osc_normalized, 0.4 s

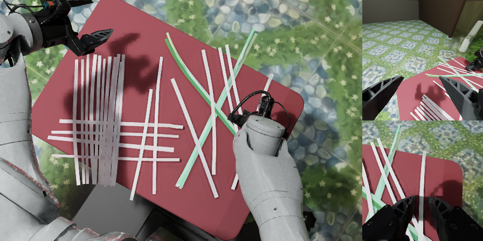R 423 1 20, 40 10 -91, 26 -97 0, 28. L 363 414 257, 75 -30 -58, -37 -93 0, 79. Camera 127 36 1172, 16 11 -98, 56 -83 0

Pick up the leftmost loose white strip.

[0.005, -0.008, -0.047, 0.000, 0.000, 0.000, 0.32, 0.000, 0.000, 0.000, 0.000, 0.000, 0.000, -1.00]
